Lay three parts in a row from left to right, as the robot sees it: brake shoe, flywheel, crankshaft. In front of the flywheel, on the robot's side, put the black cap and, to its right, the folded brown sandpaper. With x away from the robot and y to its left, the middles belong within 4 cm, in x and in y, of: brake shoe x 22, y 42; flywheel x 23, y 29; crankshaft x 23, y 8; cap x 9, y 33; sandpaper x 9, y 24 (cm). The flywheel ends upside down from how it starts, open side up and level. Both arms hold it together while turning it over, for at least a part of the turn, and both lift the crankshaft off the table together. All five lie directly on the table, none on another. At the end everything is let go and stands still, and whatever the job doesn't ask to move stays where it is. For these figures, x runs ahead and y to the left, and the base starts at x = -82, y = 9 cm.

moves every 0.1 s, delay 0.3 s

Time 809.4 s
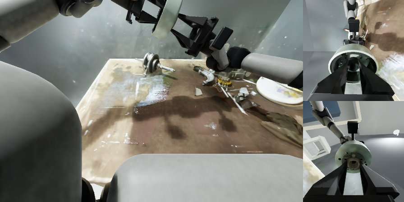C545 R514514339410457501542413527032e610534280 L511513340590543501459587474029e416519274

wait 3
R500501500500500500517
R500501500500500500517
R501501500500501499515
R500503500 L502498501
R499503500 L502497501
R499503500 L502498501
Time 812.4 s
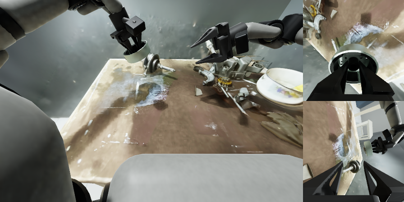C545 R536540342414551502451417526055e612515268 L484546360534594504425530442029e423515281

R515524501499499479500 L479521518496493515490e519491512
R513520501499500484500 L485514513498495511490e517486507
R513521501499501484500 L488510514501497507490
R516525500498501481500 L491509517503498504490
R513521499498500485500 L492511513501498503490
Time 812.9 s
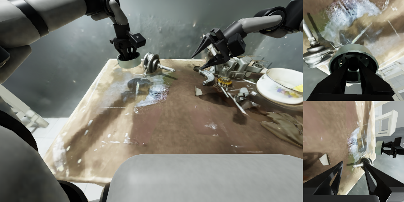C545 R541547343434575501428436527055e610512269 L473558368506600498428503431029e431513287

R513521500499500484500 L492520510e510498505
R518527501499500479500 L493524511e511498505
R518529500499500477500 L497521511
R517529500499500478500 L500516511
R516528500498500479500 L500517508
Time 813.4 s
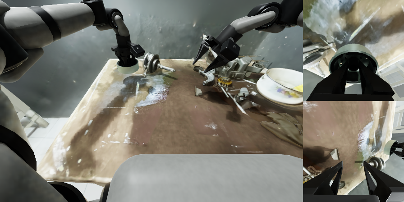C545 R546554345454589502415456529055e608510270 L470568373500600498430498429029e435514291

R516527500498500481500 L498518506e507501504
R514525500499499484500 L497513505e507498503
R514524499499500485500 L499506505
R512523499499500488500 L499504504
R511521498499500490500e494496503 L497506502
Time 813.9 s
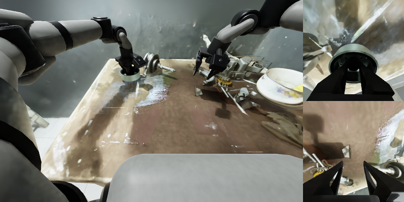C545 R551565346484599501406485529055e605510273 L470580376500600499429499429029e438517294

R511520498498500493500e495496501 L496505501500500501514
R509516500499500496500 L496504500500500501514e504496500
R508513501 L495502500500499501512e505494500
R508514499 L494499499
R507513498 L495492499
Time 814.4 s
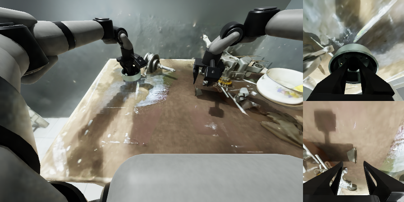C545 R553573345498600499404498529055e603509275 L472580378501600501429501430034e440516294

R507512498 L494488498
R507511498 L493488497
R507510498e497496499 L493493498
R507510498e497495499 L492495498e506493499
R507506499 L491496498e507492499
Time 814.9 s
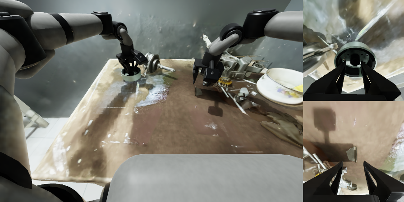C545 R554574346498600501404498529055e603510276 L472575378501600502429502430041e441513294

R506503500 L493495498
R507505499 L496497498
R504504499 L494501498
R503503498 L494501498
R502502499 L493500497497499502500
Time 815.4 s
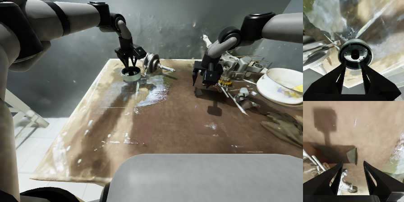C545 R554576346499600500404499529055e602509276 L472569379502600503429503429041e443509293

R502502499 L493499497e507495500
L493501498e507494500
L494502499
L496504499
L494506498
